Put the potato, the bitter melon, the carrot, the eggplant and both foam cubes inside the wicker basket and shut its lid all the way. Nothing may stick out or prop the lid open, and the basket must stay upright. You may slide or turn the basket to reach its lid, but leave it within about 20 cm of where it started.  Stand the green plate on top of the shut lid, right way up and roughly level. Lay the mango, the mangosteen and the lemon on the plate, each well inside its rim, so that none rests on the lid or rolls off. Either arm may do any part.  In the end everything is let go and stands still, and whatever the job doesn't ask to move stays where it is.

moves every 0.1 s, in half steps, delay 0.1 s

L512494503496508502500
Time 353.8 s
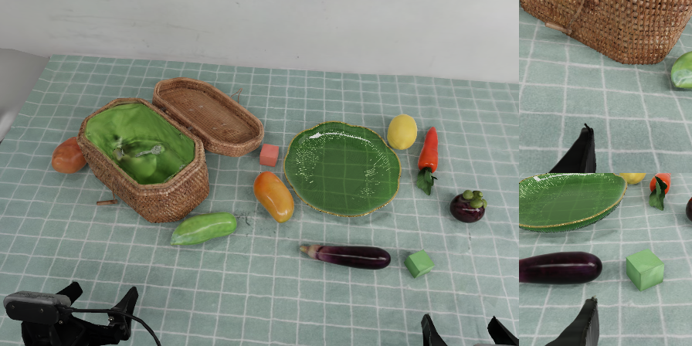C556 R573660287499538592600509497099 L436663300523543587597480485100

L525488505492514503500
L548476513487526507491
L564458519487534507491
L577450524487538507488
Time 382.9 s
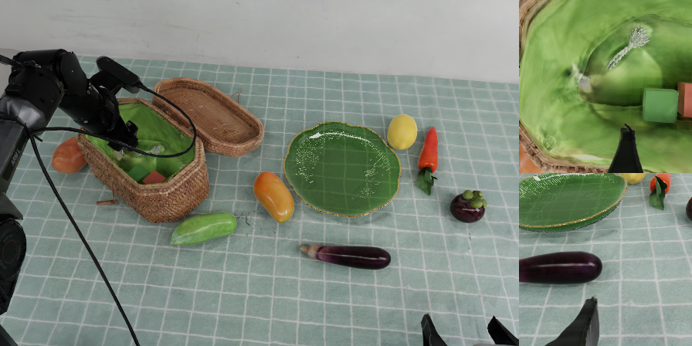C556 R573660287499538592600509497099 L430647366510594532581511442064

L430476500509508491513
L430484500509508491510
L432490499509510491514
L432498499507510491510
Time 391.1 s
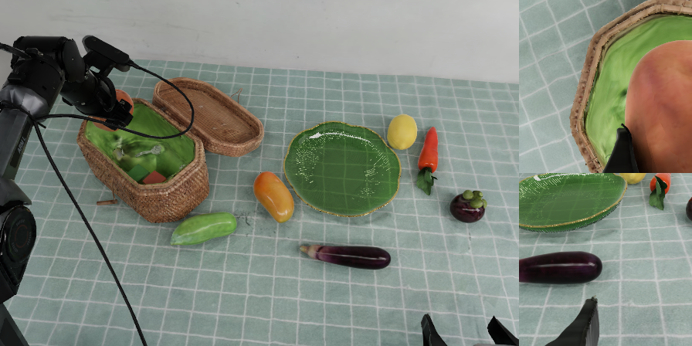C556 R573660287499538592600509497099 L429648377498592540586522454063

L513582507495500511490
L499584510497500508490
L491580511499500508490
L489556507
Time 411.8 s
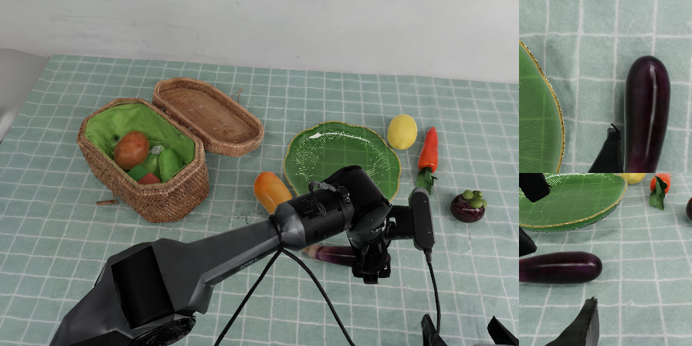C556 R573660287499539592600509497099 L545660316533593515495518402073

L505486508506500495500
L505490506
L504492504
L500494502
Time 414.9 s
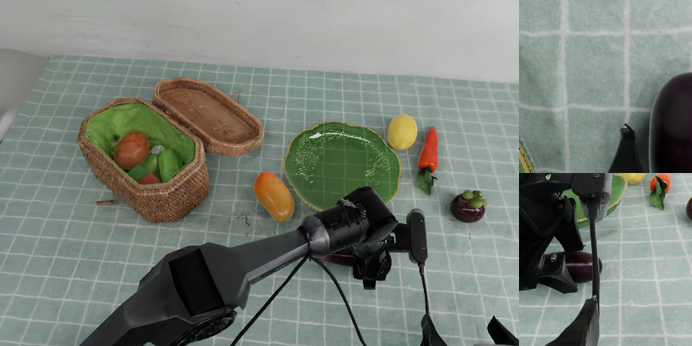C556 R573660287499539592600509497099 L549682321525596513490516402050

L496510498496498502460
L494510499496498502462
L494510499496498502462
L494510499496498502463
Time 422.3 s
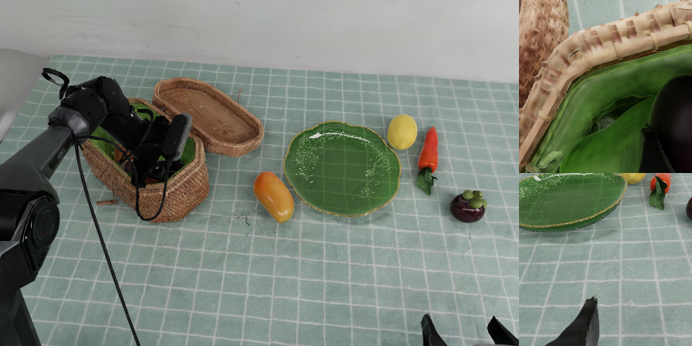C556 R573660287499539592600509497099 L454669360534594505480512403038

L502486520510506501490
L502484520512504501490
L502484522512504501490
L502484520512504501524
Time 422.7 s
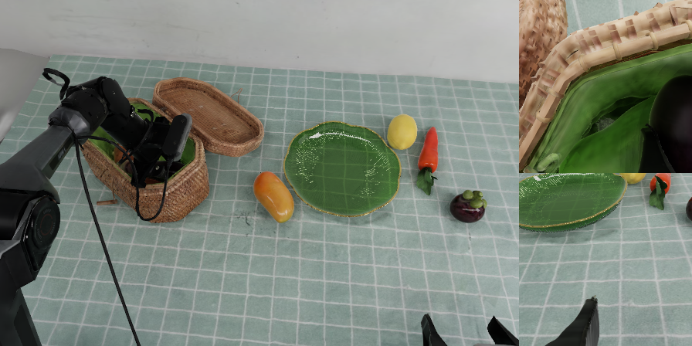C556 R573660287499539592600509497099 L454669360534594505480512403038

L502484518510504501524
L502484520510504501520
L502476520514504500500
L500476518512502501500
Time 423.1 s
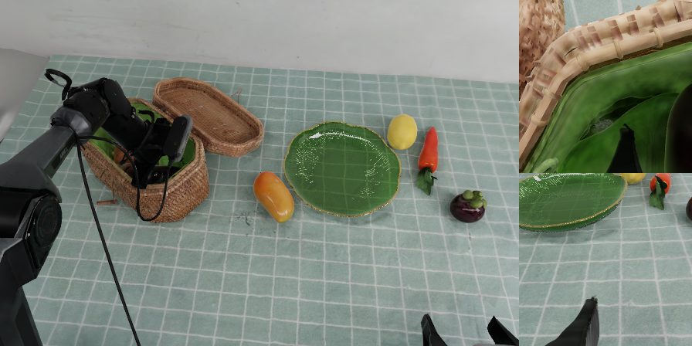C556 R573660287499539592600509497099 L454670360534594504479512403061

L500478516510502499500
L501482512508500499500
L501486508506500499500
L500490504
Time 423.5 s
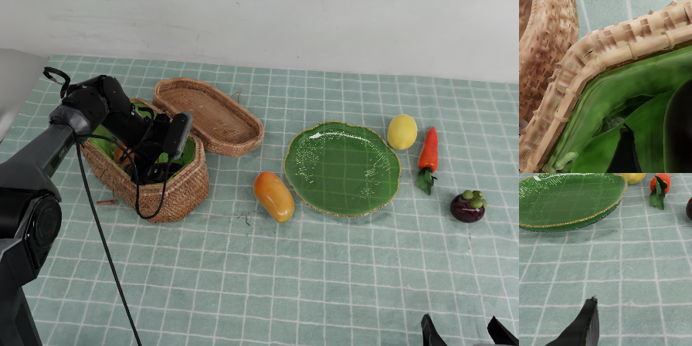C556 R573660287499539592600509497099 L455668362535594507478516404061

L500494502
hold
hold
hold
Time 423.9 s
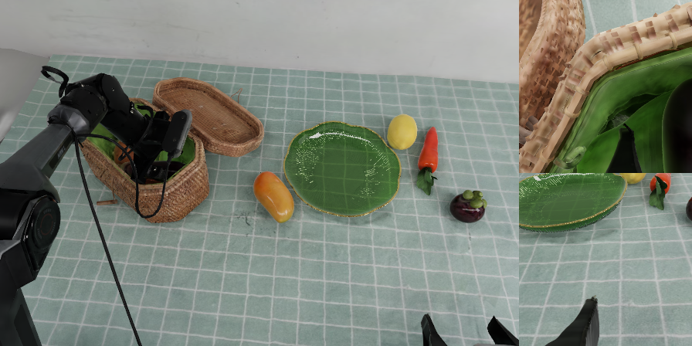C556 R573660287499539592600509497099 L455668362535593508478516404061

L498476502506498499500
L497452506512496499500
L493428509518492498500
L491416509522488496500
L489418509522486496500
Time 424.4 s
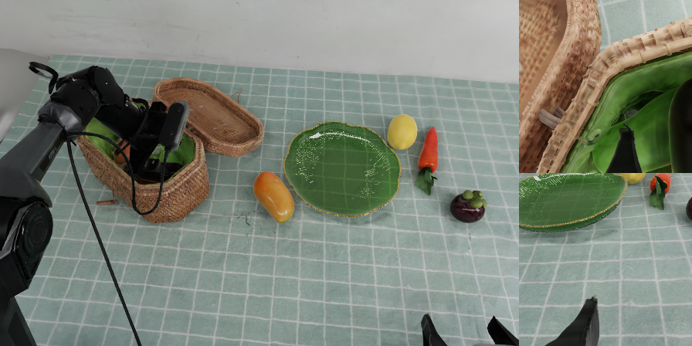C556 R573660287499539592600509497099 L455659363535592515479524405061

L478424500519476492500
L471430491517466486500
L463446478514458480500
L463464470510454479500
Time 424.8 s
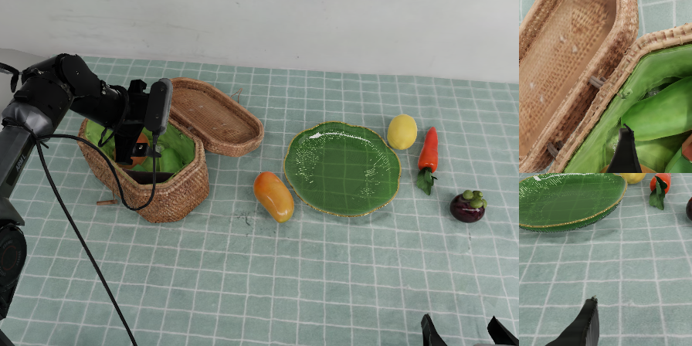C556 R573660287499539592600509497099 L450644363536587534496538408061

R502494522496502498495 L464480464508454477500
R506490542494502499495 L464488462506454477500
R509482563494504497492 L463494460504454477500
R512472577496506496494 L463496460503454475500
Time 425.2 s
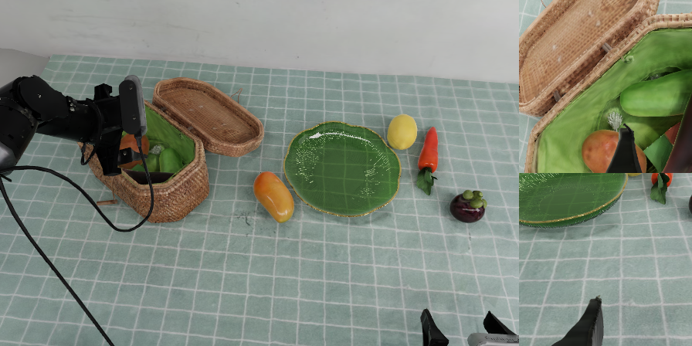C556 R573660291500543590599509496092 L444639356536580548523542412061

R513474583495504494491 L463500458501452476500
R513476585495504494494 L461504458501452476500
R513482585495504494492 L461506456501452476500
R515486585496502496494 L461508456503454475500
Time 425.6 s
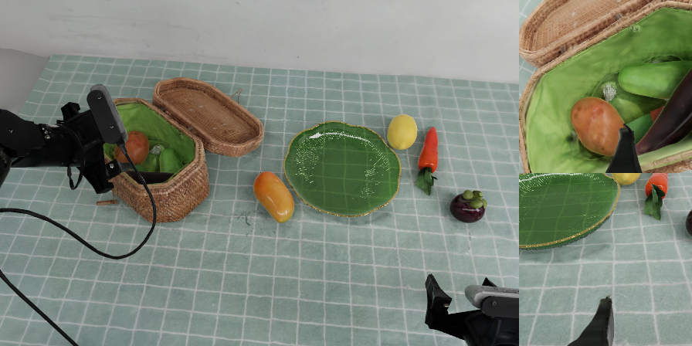C556 R575657304503547588600507493081 L438638349531575558549540423061

R515490585496500496491 L461510454503454475500
R515492585496500498494 L459510454503454475500
R519494584494500501495 L459512454503454474500
R521496584494498501500 L459512454503454474500
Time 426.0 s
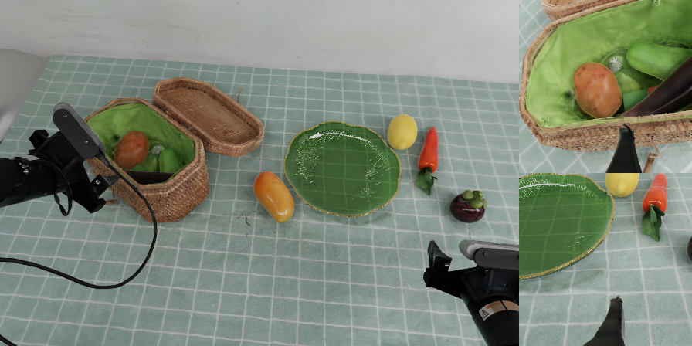C556 R578655318504550586600505492072 L431638341524569568571535439061

R521498582494498499500 L459512454503454474500
R521502582 L459512452503454474500
R521506580494500499500 L459514452503454474500
R521504582 L459516452503454474500
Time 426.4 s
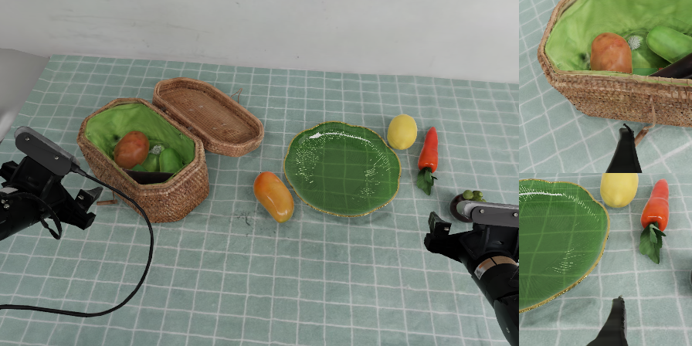C556 R581656331504554584600504493071 L425638333515564575588526460061

R521508582494500499500 L459516452503454474500
R523512580494500499500 L459516452503454474500
R524516578494502499500 L459516452503454474500
R526522572492502499500 L461518456503456475500
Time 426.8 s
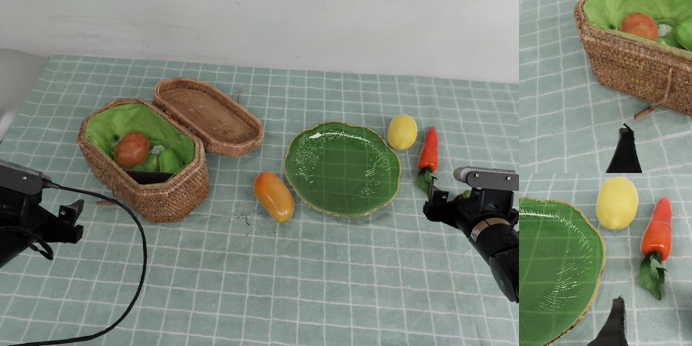C556 R583656345504555584600504493071 L418639325504561579598515484061

R521522550492502499500 L473516469502468482500
R519522542492502499500 L475516473500474486500
R518522536494502499500 L477516474501478488500
R518522536494502499500 L479518476501478488500
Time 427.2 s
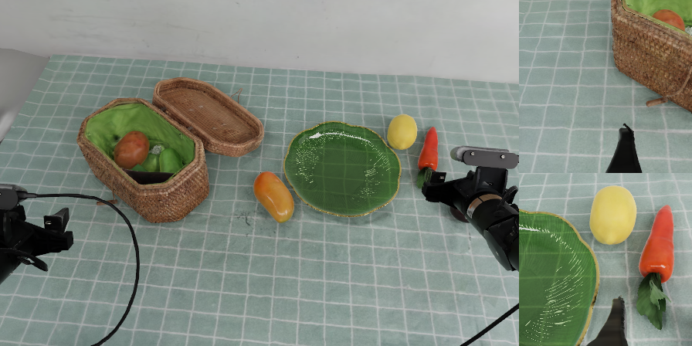C556 R585658353504557582600504493071 L413639321495558581600507501061

R518520532494502499500 L486520479499482488500
R514516521 L494518485497488490500
R514516517 L495516488497492492500
R514516515 L495518488497492494500
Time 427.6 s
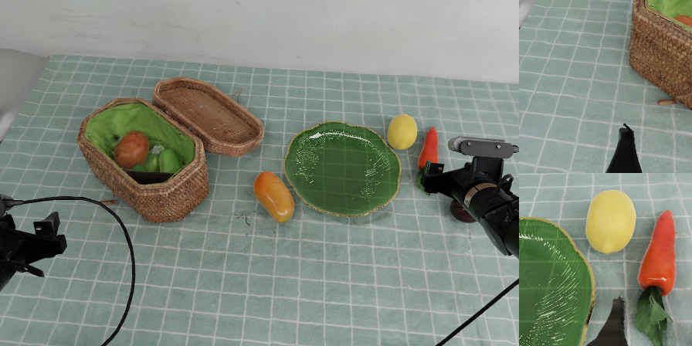C556 R586659357504558582600504493071 L412639318491556582600503509061

R514518517 L495518488495494494500
R514518517 L497518488497494492500
R514516517 L497516490497494492500
R514514515496504500500 L499516492497494492500
